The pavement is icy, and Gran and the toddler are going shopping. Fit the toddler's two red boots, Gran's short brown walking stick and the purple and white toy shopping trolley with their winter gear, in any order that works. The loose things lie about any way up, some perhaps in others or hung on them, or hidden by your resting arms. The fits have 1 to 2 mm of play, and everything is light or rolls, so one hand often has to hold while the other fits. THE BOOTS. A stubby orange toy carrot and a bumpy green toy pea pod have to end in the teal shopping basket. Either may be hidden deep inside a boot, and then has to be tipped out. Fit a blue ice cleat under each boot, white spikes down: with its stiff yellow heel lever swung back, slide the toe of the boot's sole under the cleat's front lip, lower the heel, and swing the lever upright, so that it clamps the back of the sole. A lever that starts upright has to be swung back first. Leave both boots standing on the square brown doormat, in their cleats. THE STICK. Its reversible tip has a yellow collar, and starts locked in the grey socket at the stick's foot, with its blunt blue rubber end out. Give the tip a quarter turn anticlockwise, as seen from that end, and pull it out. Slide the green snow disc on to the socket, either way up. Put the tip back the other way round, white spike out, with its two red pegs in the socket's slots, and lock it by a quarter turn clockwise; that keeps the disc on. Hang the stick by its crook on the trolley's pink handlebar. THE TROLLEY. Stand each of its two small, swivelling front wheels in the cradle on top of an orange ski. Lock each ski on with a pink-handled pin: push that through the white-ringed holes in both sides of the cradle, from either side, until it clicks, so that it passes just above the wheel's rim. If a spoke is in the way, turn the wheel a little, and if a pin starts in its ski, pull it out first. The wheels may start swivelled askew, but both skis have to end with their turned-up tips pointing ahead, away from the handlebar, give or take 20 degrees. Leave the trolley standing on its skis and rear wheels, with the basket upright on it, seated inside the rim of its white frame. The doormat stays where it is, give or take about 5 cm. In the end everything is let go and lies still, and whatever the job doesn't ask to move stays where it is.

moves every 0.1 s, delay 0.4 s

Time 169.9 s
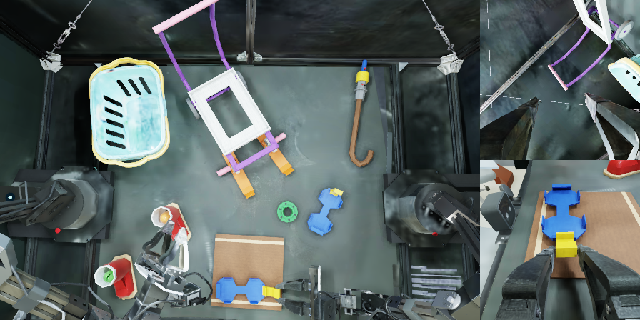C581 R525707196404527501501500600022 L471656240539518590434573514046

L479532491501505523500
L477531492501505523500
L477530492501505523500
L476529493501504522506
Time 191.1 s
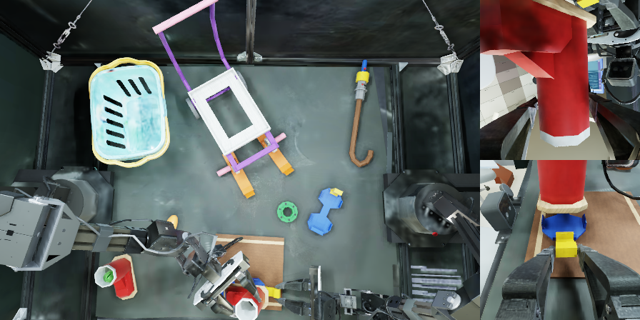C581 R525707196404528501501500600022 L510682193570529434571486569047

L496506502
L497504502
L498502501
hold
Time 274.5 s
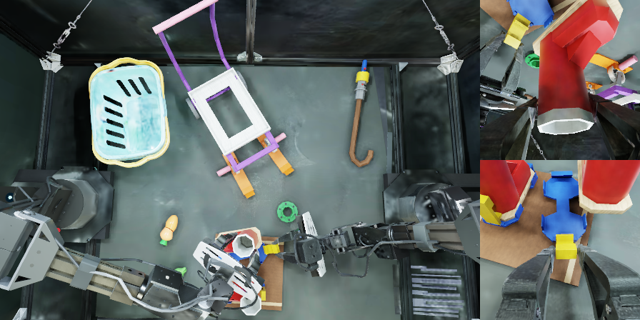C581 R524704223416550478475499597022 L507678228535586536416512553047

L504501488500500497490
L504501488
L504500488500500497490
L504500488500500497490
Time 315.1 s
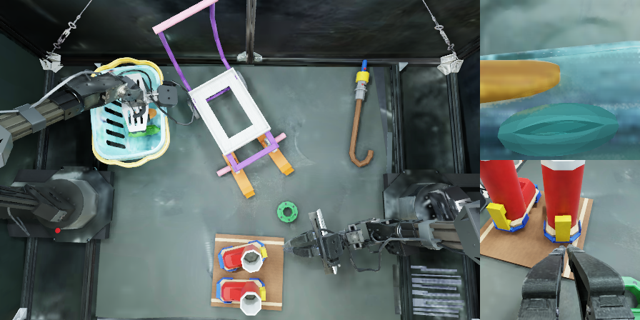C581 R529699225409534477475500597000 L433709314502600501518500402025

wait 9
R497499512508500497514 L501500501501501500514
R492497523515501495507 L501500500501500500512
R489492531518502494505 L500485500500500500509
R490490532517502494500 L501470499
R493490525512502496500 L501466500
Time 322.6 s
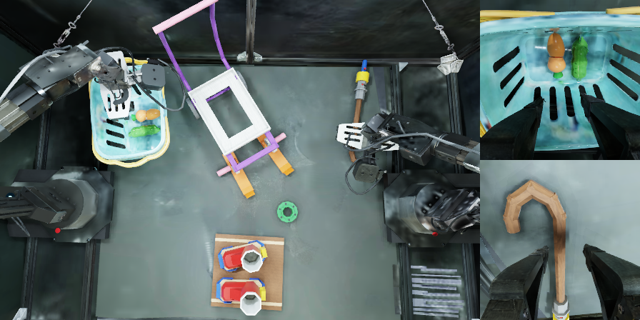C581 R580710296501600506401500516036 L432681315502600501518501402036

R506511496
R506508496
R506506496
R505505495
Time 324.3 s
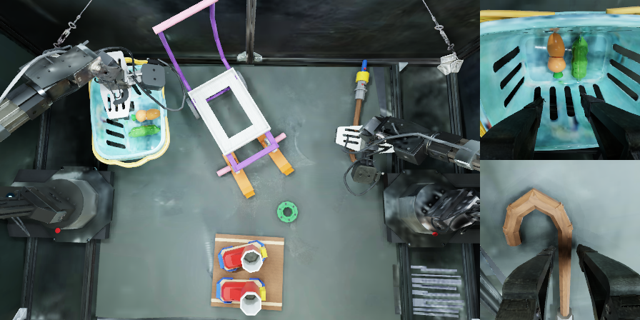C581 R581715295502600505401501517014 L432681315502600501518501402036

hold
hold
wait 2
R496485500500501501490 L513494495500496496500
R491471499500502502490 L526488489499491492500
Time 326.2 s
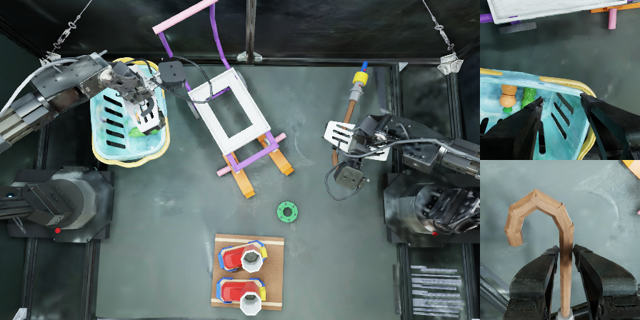C581 R563694288488599502407488535014 L456672300525597493543482412036

R475475485498503508490 L519496485495494494500
R473472482496505508490 L520497484493493494500
R469468476495505509490 L523497480492492493500
R475474482497503507490 L517499484494494495500
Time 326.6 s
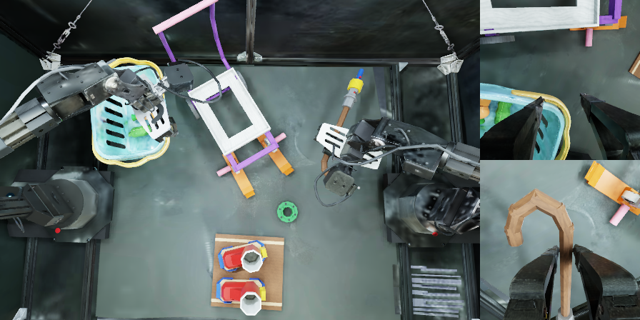C581 R555687283480598499411483542014 L464671294533594489550473418036

R476474481497503508490 L515501483494494496500
R475472478495503509490 L516502482492492496500
R471468473494503510490 L519502479491491496500
R477474479496502507490 L514502483493494497500
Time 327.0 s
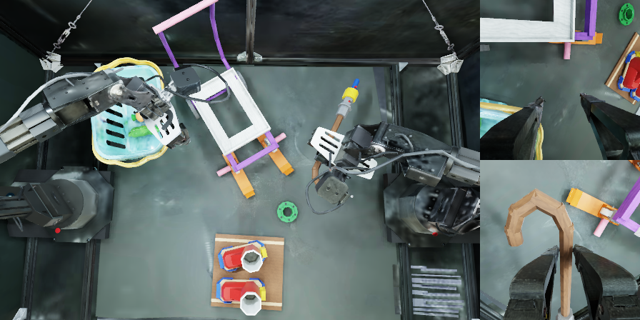C581 R547681277474596496415480549014 L471669289541590485554463425036

R477475477496501508490 L513503484493494498500
R474474474494501509490 L514505483491493498500
R470472470493501511490 L516506480490492497500
R476477476495500509490 L511505485493494498500
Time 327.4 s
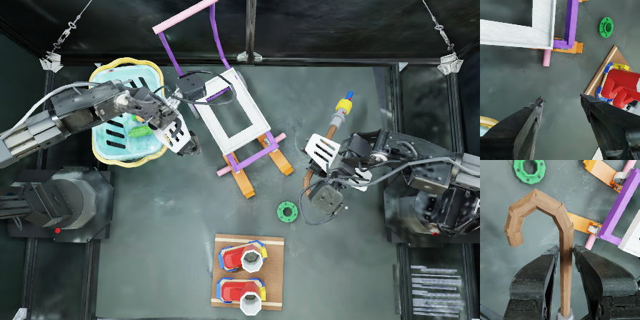C581 R541674270468594491419477554014 L478668282547586482559454434036

R475479475495500509490 L511504485492494499500
R472479472494500510490 L512504484491492499500
R468479467493499511490 L513505481490491499500
R475483475495499509490 L509505485492494499500
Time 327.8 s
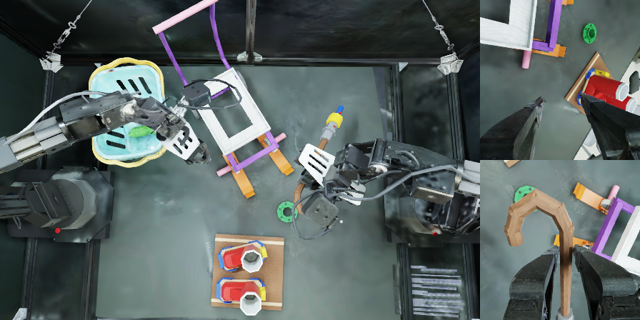C581 R534669261460591485421475557014 L483668277552582478562446444036

R474487475494499509490 L509506486492494499500
R469487472494500510490 L510506484491492500500
R465487467493499512490 L512505482490491500500
R473488473495499509490 L508505485493495500500
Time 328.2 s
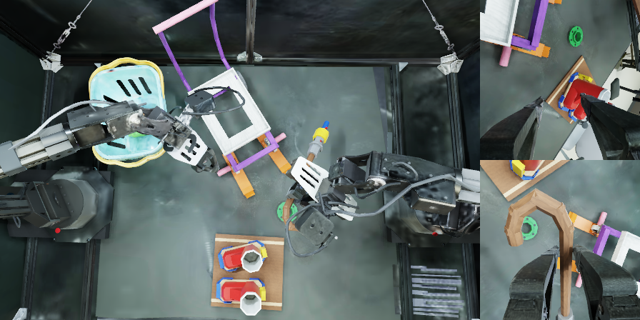C581 R527664253453585479423472558014 L487668271556579474565439455036

R473489474495499509490 L507505487492494500500
R470490471494500510490 L507506486491492501500
R465490466493500512490 L509506484490491501500
R473490473495500510490 L506505486492494501500
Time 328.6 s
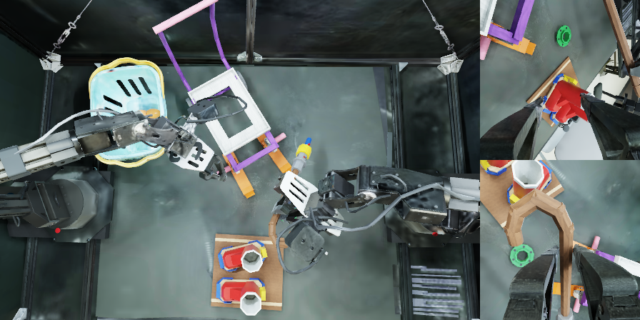C581 R519663244445579473426469559014 L491668266559575471568434468036

R474490473495501510490 L505505487492494501500
R472490469494501511490 L506506486491493501500
R469489464494502512490 L507507485490492501500
R476489471495501510490 L505506488493494501500
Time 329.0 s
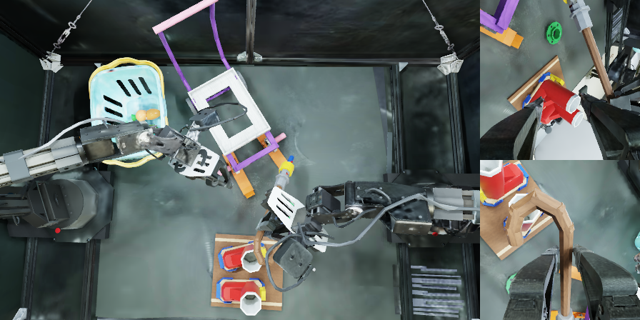C581 R511662235438572469429466562014 L495668261562572469570431482036

R485488483497501507490 L506506485490492502500
R491489493498501504490 L508507482487489503500
R493489496 L506506485490492502500
R494491496 L504507486491493503500
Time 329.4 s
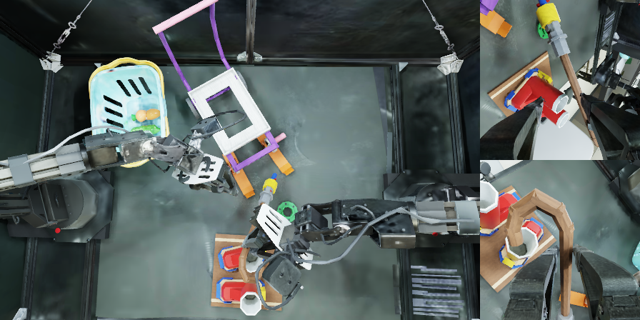C581 R503663226431564467434462565014 L497668257565568468571430495036

R494490496 L504507487491492503500
R494489496 L503508488491492503500
R496492496 L501508490494495502500
R498495496 L501507493494495502500
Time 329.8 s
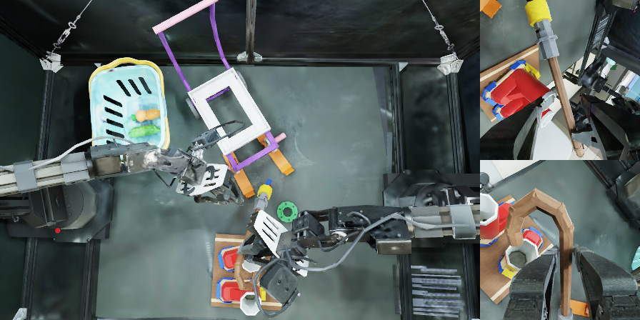C581 R503663226430563467435462566014 L500668251568565466572432512036

R499498498 L501507493494495503500
L500508493494495503500
L500508492495496503500
L500508493495496503500
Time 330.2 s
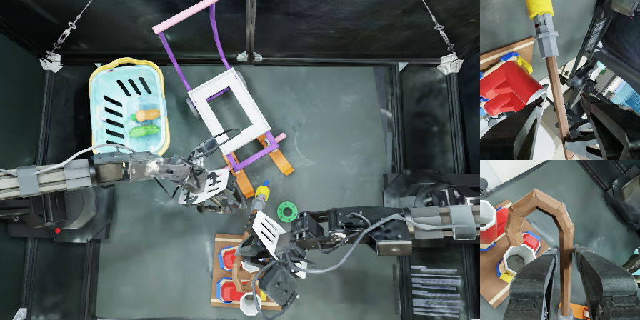C581 R501660225428561466436461566014 L502669248570563466572434524036

L500508494495495503500
L498508495497497503500
L498506497
L498506499
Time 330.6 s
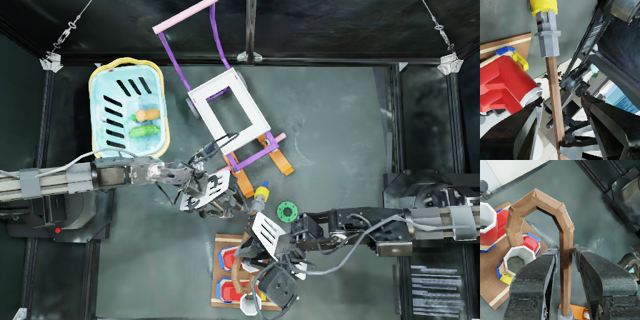C581 R501660224428561466436461566014 L503669246570562466571438533036

L498506499
L497506500
L497505500
L498504499
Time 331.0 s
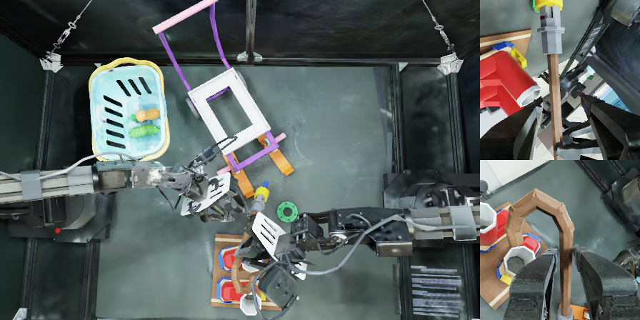C581 R501660224428561466436461566014 L503670245571562466571440537036

L499503500
L499502500
hold
hold
hold
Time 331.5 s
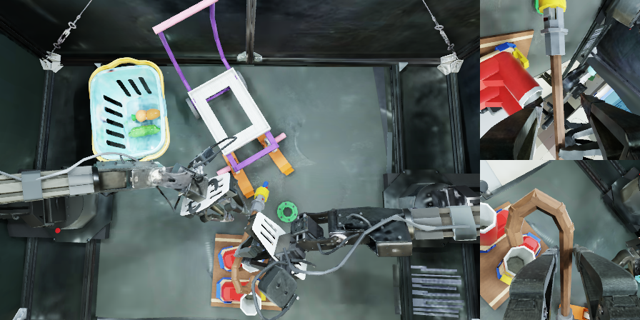C581 R501660224428561466436461566014 L503671245570563466571440537036

hold
L506507496499501500500
L512513493
L513512493
L514507494
L514503495
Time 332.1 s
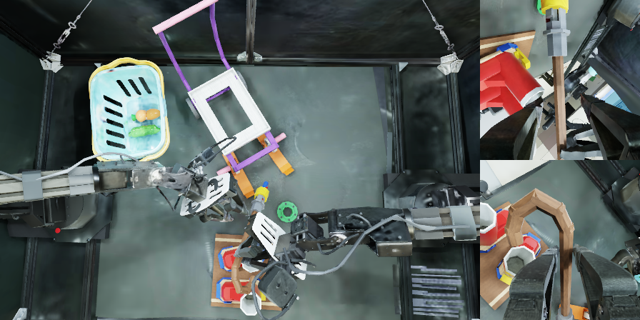C581 R501660224428561466436461566014 L503672244569563466572441536036

L513503496
L510499498
L509499499
L510498499
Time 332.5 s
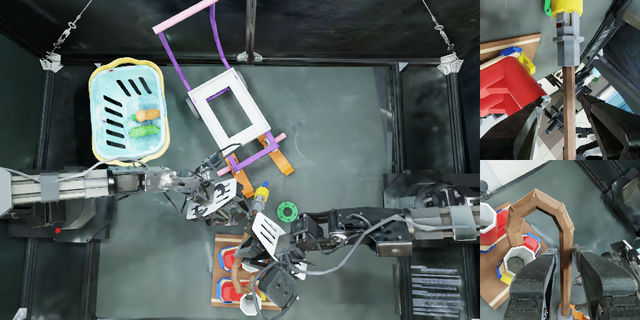C581 R501660224428561466436461566014 L506677242568564465573442537036

L510499498
L510500498
L510499498
L508497499
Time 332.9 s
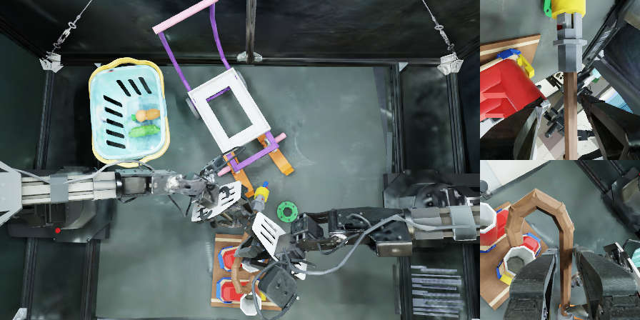C581 R501660224428561466436461566014 L508679241568564465573442537036

L506496500
L505494501
L505494501
L505494501
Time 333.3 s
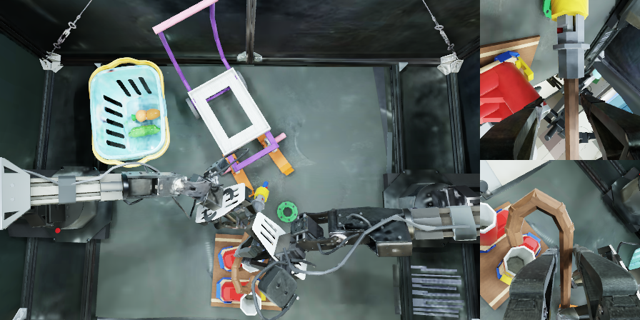C581 R501660224428561466436461566014 L510681240568564465573442537036

L505494501
L503497500
L502497500
hold
hold
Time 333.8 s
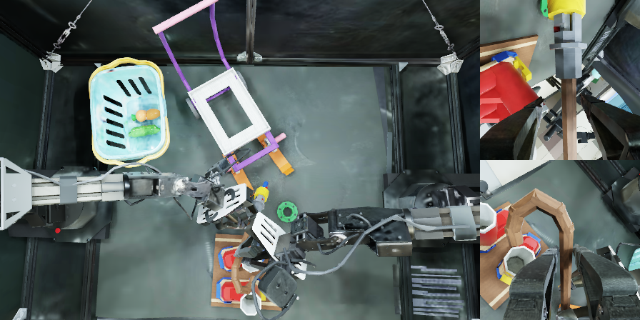C581 R501660224428561466436461566014 L511680240569564465573442537036

hold
hold
hold
hold
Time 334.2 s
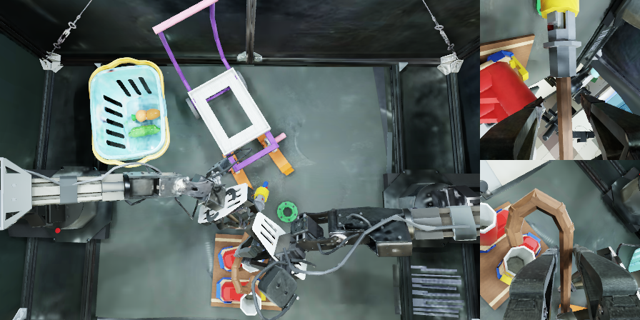C581 R501660224428561466436461566014 L511679240569563465572441536036

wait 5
L499500500500501500464
L500500501500500500464
L500500500500501500478
L500501500500500500489
L500500500500500500489
L500500500500500500489
hold
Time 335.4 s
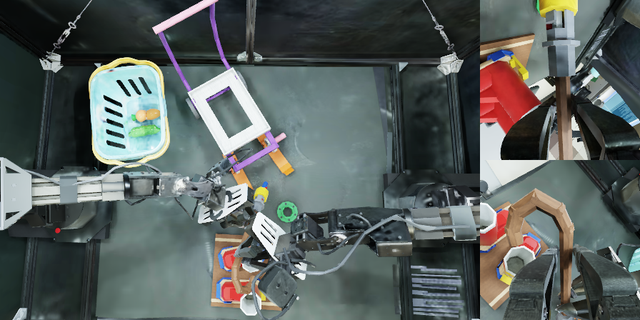C581 R501660224428561466436461566014 L511679240569563465572441536011

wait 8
R500499500500499500516
R500500500500499500516
R500500501500500500512
hold
hold
hold
hold
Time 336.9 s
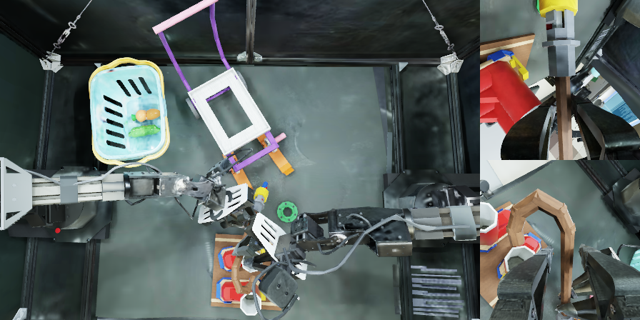C581 R501660224428561466435461565028 L511679240569563464572441536011

R510491505
R521482510499501499500
R525477512
R525477507494503496500
R525476502489506493500
R521478497486508491505 L489495499504505500490
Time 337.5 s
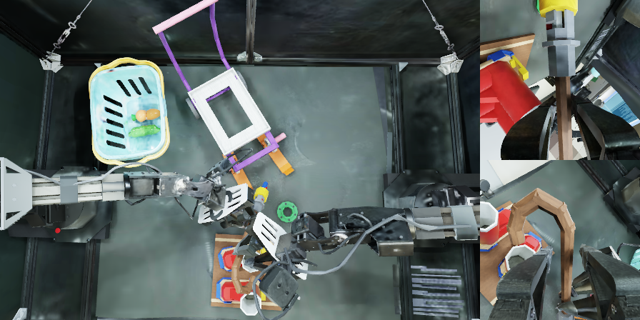C581 R503658225429561466435462566028 L511679240569563464572441536011

R515479495486508490505 L478492498509509500490
R511481493486509490506 L475492495513512499490
R510482494486509490500 L476498491515514499490
R508484495487509490500 L478503489516515500490
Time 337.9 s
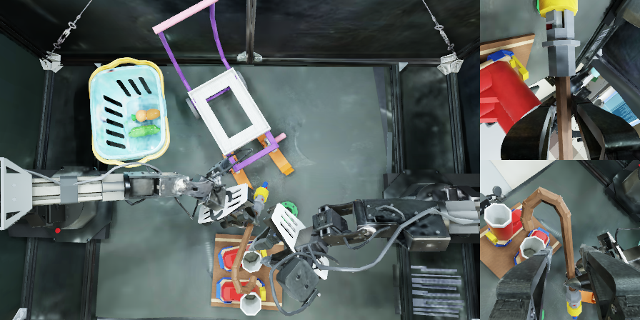C581 R511650227431562464438476575030 L511680239568564464573441534011

R507486497488510490500 L479505487516516500490
R506490499488510490505 L480505490516516499490
R504493502488510490505 L481505492517516499490
R502497505488510489505 L481504493517516499490
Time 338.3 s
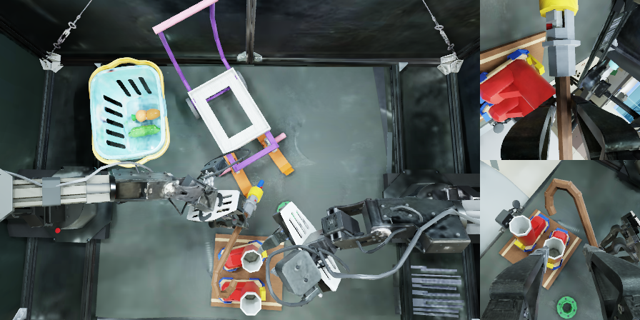C581 R514646225436565460447500585036 L503678237563569465576436511011

R500502507488511488500 L482504494517516499490
R498508510488511487500 L482503496517515498490
R496511511488510487500 L483503497517515498490
R495514513488510488505 L484503498518516497490
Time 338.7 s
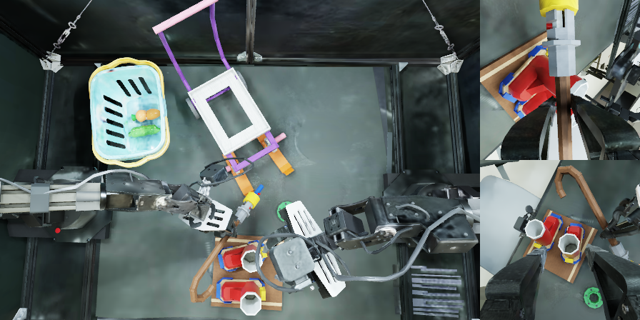C581 R516643226439568459461520590041 L497680234557575467575436483011

R494516515487511488505 L485502499518516497490
R493518516487511488505 L485502500517516497490
R492519518486511489500 L486501501517515497490
R492518519486510489500 L487500502517515497490
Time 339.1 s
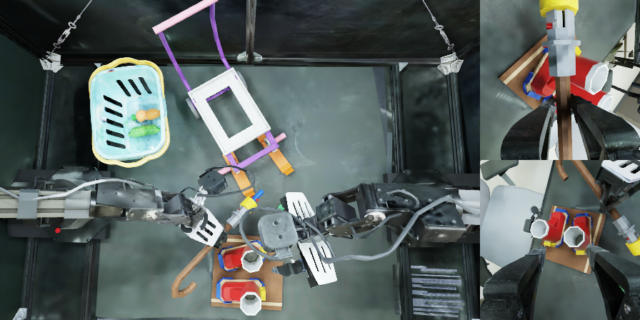C581 R515647230444571456479539590045 L491681232553580473567440457011

R492518520486511489500 L488499502518515497490
R493516520486511490500 L489499502517515496490
R494514518487509492500 L491499503515513496490
R495510513490507494500 L493499503512510497490
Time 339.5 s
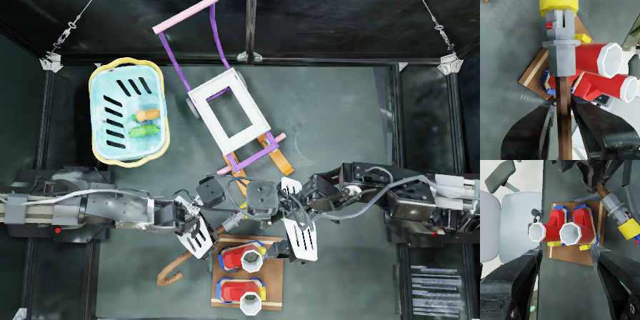C581 R513653236448571452499555583049 L487682232552583480555449434011

R497505507495503497500 L493498503513510497490
L493498504515512496490
R500499498 L493496504516514496490
L494495504517515495490
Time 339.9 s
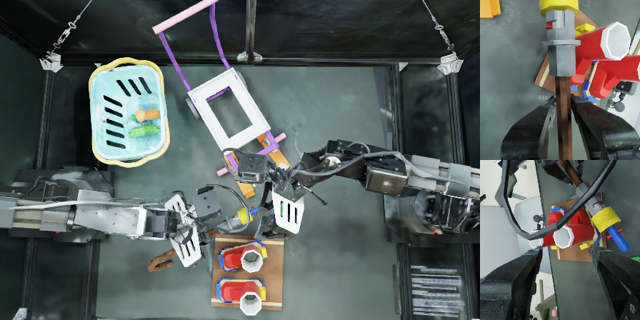C581 R510659243449569448517567572049 L484681233553584486541461418011

L494495504517514495490
L496495503516513495490
L497496502512510496490
L497496502510509497490
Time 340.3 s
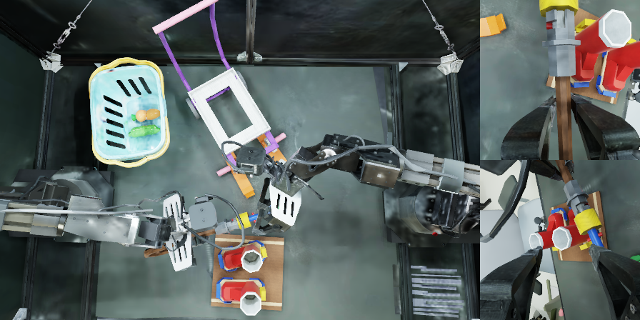C581 R510659244449569448518568571049 L482680235555583493525476406011

L497495502511509496490
L498495503511509496490
L498498501507506498490
L498500501503503499490
